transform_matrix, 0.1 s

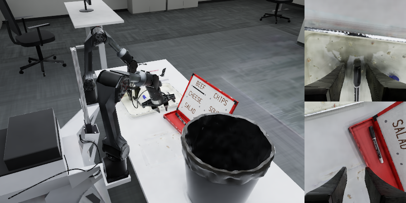R 290 -94 136, 38 18 -91, 90 -33 30, 31. L 250 252 15, -2 -6 -100, 99 16 -3, 35. Camera -132 -993 840, 32 77 -55, 92 -38 -1
right matrix: 0.241 0.895 0.375 0.290 0.927 -0.327 0.183 -0.094 0.287 0.304 -0.909 0.136; gripper: 0.031
left matrix: -0.157 0.987 -0.023 0.250 0.986 0.155 -0.064 0.252 -0.060 -0.033 -0.998 0.015; gripper: 0.035

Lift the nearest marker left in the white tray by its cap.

right matrix: 0.442 0.838 0.321 0.240 0.798 -0.530 0.287 -0.080 0.411 0.129 -0.903 0.154; gripper: 0.032
left matrix: -0.153 0.988 -0.009 0.254 0.986 0.152 -0.071 0.249 -0.069 -0.019 -0.997 0.012; gripper: 0.031
